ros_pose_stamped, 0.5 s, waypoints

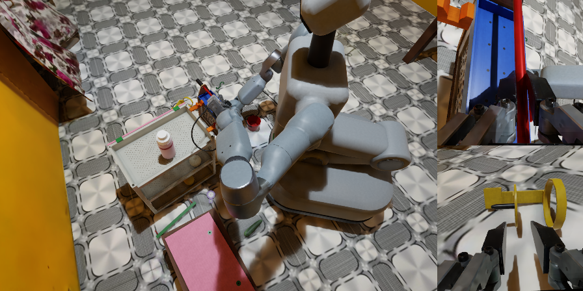R 554 -290 75, 91 -16 -37, -21 -97 -10, 26. L 339 -37 453, 26 -75 -60, -60 -61 51, 10. Camera 208 707 1366, 9 -49 -87, -98 -18 0
right_pose: {position: {x: 0.5544, y: -0.2899, z: 0.0750}, orientation: {x: 0.821, y: -0.115, z: 0.559, w: 0.016}}
right_gripper: {position: 0.0260}
left_pose: {position: {x: 0.3393, y: -0.0370, z: 0.4526}, orientation: {x: 0.862, y: -0.242, z: 0.254, w: 0.367}}
left_gripper: {position: 0.0105}

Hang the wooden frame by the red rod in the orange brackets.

right_pose: {position: {x: 0.5543, y: -0.2893, z: 0.0748}, orientation: {x: 0.821, y: -0.115, z: 0.559, w: 0.017}}
right_gripper: {position: 0.0268}
left_pose: {position: {x: 0.3605, y: -0.0148, z: 0.4526}, orientation: {x: 0.861, y: -0.242, z: 0.254, w: 0.369}}
left_gripper: {position: 0.0000}
